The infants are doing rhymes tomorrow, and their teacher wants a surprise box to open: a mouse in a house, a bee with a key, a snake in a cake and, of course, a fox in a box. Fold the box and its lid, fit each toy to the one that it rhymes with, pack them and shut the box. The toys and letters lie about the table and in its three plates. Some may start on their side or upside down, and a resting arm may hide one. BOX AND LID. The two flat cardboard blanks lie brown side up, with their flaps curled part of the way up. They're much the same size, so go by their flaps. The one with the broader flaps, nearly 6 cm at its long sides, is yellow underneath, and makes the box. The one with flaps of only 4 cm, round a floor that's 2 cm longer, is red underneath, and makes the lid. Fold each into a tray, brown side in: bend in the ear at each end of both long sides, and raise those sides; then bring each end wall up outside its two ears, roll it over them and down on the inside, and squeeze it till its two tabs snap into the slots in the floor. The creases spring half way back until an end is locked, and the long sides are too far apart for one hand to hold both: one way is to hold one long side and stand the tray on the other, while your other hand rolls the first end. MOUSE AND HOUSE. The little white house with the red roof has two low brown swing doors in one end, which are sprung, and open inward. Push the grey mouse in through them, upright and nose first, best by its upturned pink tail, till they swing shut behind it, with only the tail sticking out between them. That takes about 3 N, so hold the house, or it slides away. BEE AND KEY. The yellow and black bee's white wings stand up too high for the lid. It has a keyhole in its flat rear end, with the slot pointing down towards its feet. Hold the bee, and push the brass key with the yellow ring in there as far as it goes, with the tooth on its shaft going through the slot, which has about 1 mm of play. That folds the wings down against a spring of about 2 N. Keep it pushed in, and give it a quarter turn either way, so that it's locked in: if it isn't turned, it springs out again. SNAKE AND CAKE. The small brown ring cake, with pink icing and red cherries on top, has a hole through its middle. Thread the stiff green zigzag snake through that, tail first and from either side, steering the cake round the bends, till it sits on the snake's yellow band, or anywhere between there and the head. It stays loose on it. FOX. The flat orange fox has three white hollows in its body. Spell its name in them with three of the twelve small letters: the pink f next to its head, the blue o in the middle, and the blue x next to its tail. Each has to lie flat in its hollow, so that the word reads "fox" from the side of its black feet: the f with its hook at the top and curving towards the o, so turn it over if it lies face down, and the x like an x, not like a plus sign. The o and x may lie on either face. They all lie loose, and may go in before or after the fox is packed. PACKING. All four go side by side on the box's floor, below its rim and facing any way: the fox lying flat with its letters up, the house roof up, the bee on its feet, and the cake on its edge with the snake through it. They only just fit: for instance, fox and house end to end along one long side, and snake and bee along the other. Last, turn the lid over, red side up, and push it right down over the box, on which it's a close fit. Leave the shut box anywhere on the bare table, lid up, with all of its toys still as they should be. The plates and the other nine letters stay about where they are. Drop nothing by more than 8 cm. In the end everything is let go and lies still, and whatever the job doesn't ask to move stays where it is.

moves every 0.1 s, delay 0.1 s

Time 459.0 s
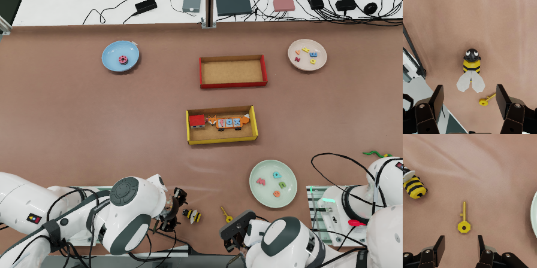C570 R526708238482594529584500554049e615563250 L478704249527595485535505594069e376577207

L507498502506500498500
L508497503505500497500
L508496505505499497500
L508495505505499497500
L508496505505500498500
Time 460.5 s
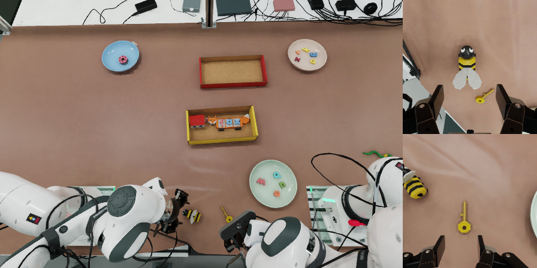C570 R526708238482594529584500554049e615563250 L480703249530595491535498594069e374580202

hold
hold
hold
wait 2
R499513502 L502515499
R498526503 L505530498
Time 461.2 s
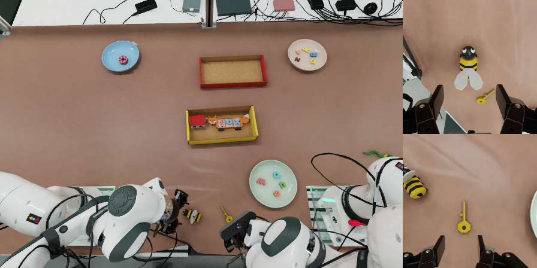C570 R527708238482594529584500554049e615563250 L480704249529595490535499594069e375581202

R497530503 L505533497
R493537504 L507535498
R490539506 L509531497500504499500
R488538507 L509528496500504499500e535500507
R487534508 L508524496500504499500e530500506
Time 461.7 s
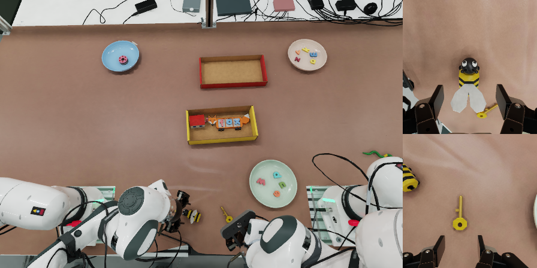C570 R529716238483595528584499554049e611565247 L481716248528595490533501594069e385583200

R485525507 L506515497500503498500
R484521507 L506511497500503498500
R484518506 L504510498501503498500
R485517507 L503510498501504498500
R486517507 L503510499502504499500
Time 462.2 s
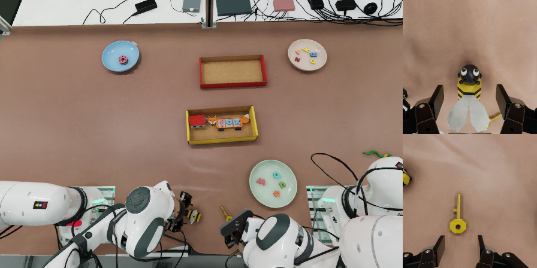C570 R528722238484595528584498554049e605568243 L482722247528595488533502594069e392586200

R487517507 L504510500502503499500
R487516506 L504508501503503499500
R487516506 L504508501503503498500
R487517507 L504508502503503498500
R488515507 L503507503504503498500
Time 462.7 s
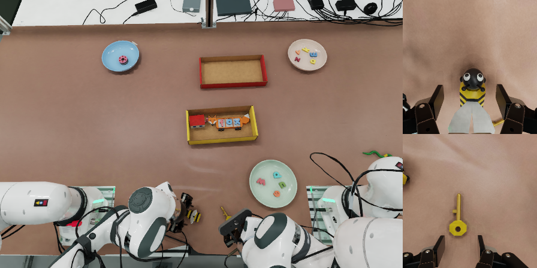C570 R528725239484595528584498554049e603569241 L483725246528595486533504594069e395586200

R488514506 L503505505504503499500
R488512506 L503503505504503499500
R488510505 L503503506504503499500
R489510505 L503503505504503499500
R489509505 L502503505504503499500
